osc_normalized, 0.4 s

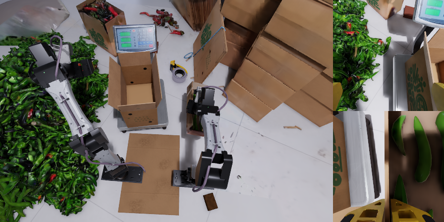R 347 -144 249, 54 28 -79, 3 -95 -32, 3. L 366 374 471, 74 5 -68, 20 -97 15, 94. Camera -116 -36 1073, 46 2 -89, 8 -100 2

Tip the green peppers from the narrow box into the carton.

[0.049, 0.239, 0.531, 0.249, 0.001, -0.001, 1.00, 0.000, 0.000, 0.000, 0.000, 0.000, 0.000, -1.00]
